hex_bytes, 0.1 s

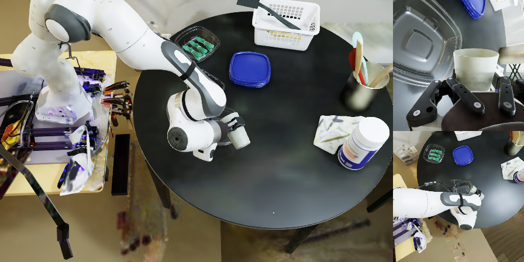R 132 1123 687, 56 65 51, 70 -71 13, 66. Camera 1241, 0 86 51, 100 1 0

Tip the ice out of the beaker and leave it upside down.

800800800800800800B40
